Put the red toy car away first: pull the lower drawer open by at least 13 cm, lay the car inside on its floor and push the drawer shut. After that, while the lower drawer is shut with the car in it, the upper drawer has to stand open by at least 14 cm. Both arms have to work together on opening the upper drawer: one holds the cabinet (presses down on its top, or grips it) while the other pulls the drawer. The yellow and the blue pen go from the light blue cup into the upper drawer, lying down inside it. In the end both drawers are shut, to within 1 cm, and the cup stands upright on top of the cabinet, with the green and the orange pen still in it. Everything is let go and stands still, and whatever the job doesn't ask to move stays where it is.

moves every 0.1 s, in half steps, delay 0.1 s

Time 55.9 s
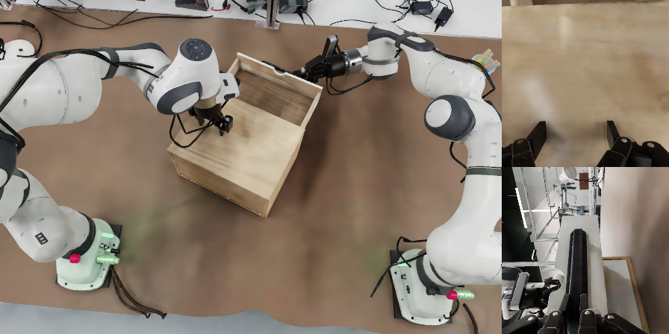C567 R544752442404500472500600500019e641694362 L477741382501600500589499453070e390623315

R523504513500502500508 L509498504
R553502518501502498500 L504462500
R578500522500500496500 L500428496
R618476505506500472500 L483412484
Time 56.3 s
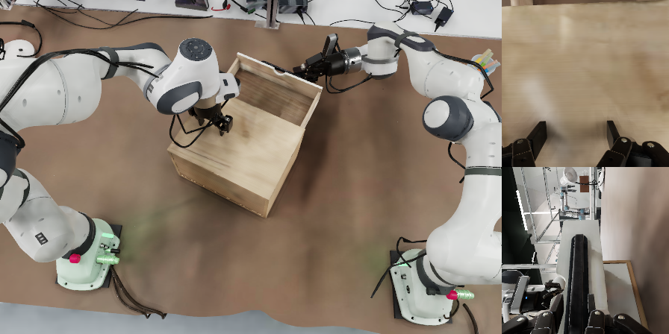C567 R544752445403500474500600500032e642694362 L476740382501600500589499453070e389623314

R651452487512496449500 L469408471
R675430467517498429500 L448424455
R687414451519500414500 L432444443
R693426447515512408500 L417460432
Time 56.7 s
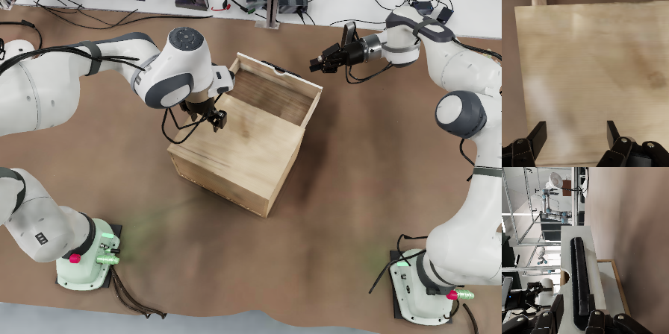C567 R561746450405518476518598506032e646684359 L472729378500600500589500454070e382622307

R695448443513522409500 L409468426
R695480452508536416500 L405470424
R696504459507546422500 L403468423
R698524469504554427500 L414468433
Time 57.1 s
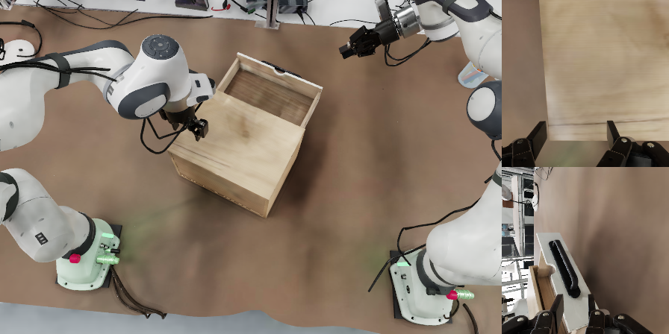C567 R586735452418556491556583509032e647656347 L459725368499600500589501455070e370622296

R696532475504560429500 L425470442
R693530480505562432500 L453476463
R690526483505562432500 L474484480
R687520484506562434500 L491488491
